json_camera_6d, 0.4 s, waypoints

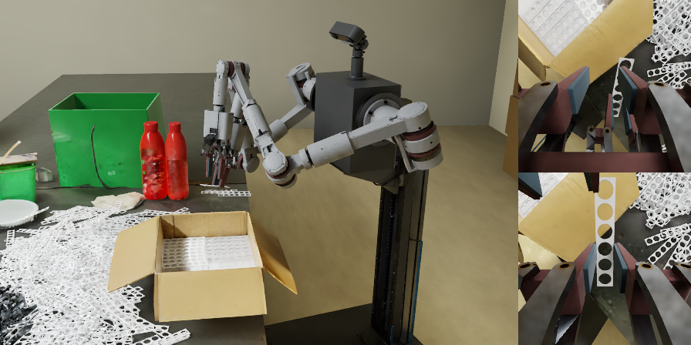R -126 29 1861, -25 97 -5, -79 -17 59, 20. L -134 3 1791, -8 98 16, -86 -15 49, 34. Camera 839, 0 -94 -34
{"right": {"position": [-0.126, 0.029, 1.861], "rotation": [-0.559, -0.180, -0.809, -0.792, -0.174, 0.586], "gripper": 0.020}, "left": {"position": [-0.134, 0.003, 1.791], "rotation": [-0.511, 0.100, -0.854, -0.856, -0.154, 0.494], "gripper": 0.034}}

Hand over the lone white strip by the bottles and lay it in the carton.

{"right": {"position": [-0.108, 0.027, 1.854], "rotation": [-0.473, -0.177, -0.863, -0.848, -0.175, 0.501], "gripper": 0.016}, "left": {"position": [-0.134, 0.004, 1.791], "rotation": [-0.509, 0.100, -0.855, -0.857, -0.154, 0.492], "gripper": 0.035}}
